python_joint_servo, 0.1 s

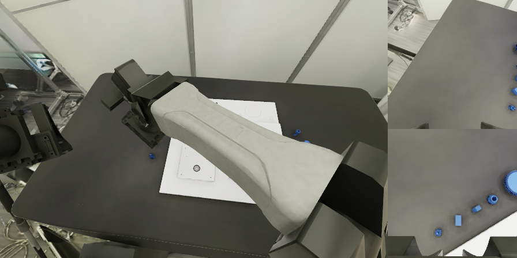R joints 49 130 119 -48 -5 -8, 341 155 97, 27 45 -85, 85 -53 -1, 29. L joints 21 62 63 -52 -1 -1, 240 348 196, 59 25 -77, 39 -92 -1, 74. Camera 123 10 512, 53 8 -84, 8 -100 -4
right.servo_j([0.853, 2.267, 2.071, -0.831, -0.088, -0.137])
right.gripper.move(0.029)
left.servo_j([0.375, 1.074, 1.093, -0.900, -0.022, -0.012])
left.gripper.move(0.074)

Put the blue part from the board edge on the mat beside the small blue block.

right.servo_j([0.842, 2.184, 2.077, -0.874, -0.090, -0.139])
